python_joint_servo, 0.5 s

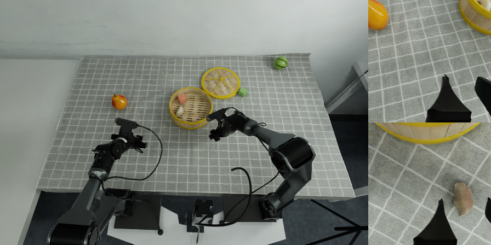R joints 30 102 -59 1 37 0, 310 -112 37, 19 13 -97, 50 -86 -2, 55. L joints -2 54 -29 -15 31 23, 245 258 133, 59 -16 -79, -26 -97 0, 38. Camera -114 32 942, 47 2 -88, 3 -100 -1
right.servo_j([0.516, 1.789, -1.028, 0.022, 0.642, 0.003])
right.gripper.move(0.055)
left.servo_j([-0.031, 0.941, -0.499, -0.269, 0.549, 0.400])
left.gripper.move(0.038)

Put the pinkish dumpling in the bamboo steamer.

right.servo_j([0.515, 1.849, -1.009, 0.008, 0.554, 0.021])
right.gripper.move(0.044)
left.gripper.move(0.039)
